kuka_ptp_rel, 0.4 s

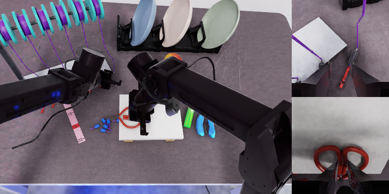R joints 35 110 85 -52 -16 126, 306 -31 84, -1 35 -94, -100 -2 0, 14. L joints -29 118 78 -7 -11 -11, 474 71 54, 67 -18 -72, -26 -97 0, 31. Camera 8 -19 712, 50 -8 -86, -3 -100 8

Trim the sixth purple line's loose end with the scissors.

R: PTP_REL {A1 0.00, A2 -0.05, A3 0.17, A4 -0.22, A5 0.00, A6 0.00}
R: GRIP(0.0)
L: PTP_REL {A1 -0.20, A2 -1.41, A3 -1.84, A4 1.00, A5 -0.05, A6 0.16}
L: GRIP(32.0)
